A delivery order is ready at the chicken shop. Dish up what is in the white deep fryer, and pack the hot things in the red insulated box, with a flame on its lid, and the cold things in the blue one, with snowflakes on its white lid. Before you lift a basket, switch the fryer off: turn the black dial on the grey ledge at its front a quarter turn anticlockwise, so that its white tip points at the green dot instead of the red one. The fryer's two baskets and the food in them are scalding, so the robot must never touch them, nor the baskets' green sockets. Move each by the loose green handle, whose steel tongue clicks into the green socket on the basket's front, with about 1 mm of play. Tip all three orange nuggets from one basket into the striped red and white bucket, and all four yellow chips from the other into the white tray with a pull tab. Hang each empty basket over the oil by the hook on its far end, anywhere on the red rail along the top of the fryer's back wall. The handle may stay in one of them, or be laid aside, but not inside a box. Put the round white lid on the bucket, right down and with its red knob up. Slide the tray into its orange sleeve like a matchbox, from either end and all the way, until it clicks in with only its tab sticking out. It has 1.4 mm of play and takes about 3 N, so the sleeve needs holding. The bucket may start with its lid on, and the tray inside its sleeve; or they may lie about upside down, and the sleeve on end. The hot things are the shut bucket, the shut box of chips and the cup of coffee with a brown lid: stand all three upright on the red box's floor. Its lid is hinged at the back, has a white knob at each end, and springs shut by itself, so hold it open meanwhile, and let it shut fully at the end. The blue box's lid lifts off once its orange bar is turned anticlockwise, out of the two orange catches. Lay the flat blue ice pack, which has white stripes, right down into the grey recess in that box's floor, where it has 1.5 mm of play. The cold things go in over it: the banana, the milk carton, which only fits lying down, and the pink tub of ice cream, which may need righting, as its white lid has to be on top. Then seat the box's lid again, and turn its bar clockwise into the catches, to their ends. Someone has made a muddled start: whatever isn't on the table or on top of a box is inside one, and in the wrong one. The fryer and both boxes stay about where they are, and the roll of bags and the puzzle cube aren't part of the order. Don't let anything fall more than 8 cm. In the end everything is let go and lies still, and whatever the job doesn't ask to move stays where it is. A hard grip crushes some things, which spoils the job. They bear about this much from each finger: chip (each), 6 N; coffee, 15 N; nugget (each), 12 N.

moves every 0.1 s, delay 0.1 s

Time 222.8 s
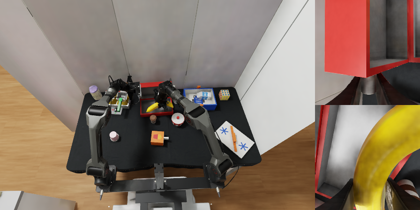C556 R497740412480598509544517412031 L457733441535580549507550414016

R551488503497500496490
R551490505497500496490
R549491505498500497490
R548492506
R548493507498501499490
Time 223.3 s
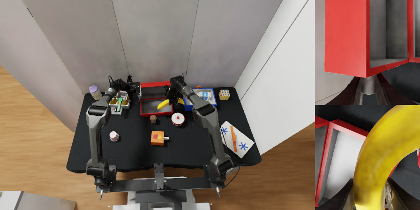C556 R514736415483598507543514411031 L457733441535580549507550414016

R547494507
R547496507498502499490
R547497507498502500490
R546497507498502500490
R547498507499502501490
